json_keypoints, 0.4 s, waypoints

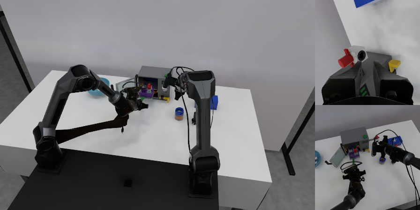R 511 -174 144, 71 7 -70, -69 27 -67, 16. L 408 44 95, 82 0 -57, 1 100 0, 20. Camera -498 -229 888, 75 13 -65, 18 -98 0
{"right": {"points": [425.9, -182.6, 228.7, 523.3, -179.3, 156.4, 498.2, -169.5, 132.1]}, "left": {"points": [309.8, 44.6, 163.6, 408.4, 64.2, 95.0, 408.2, 24.2, 94.9]}}

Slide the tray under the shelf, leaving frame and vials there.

{"right": {"points": [429.5, -177.6, 219.1, 525.5, -164.3, 146.3, 504.2, -144.9, 129.5]}, "left": {"points": [309.8, 44.5, 163.8, 408.4, 54.2, 95.2, 408.3, 34.2, 95.2]}}
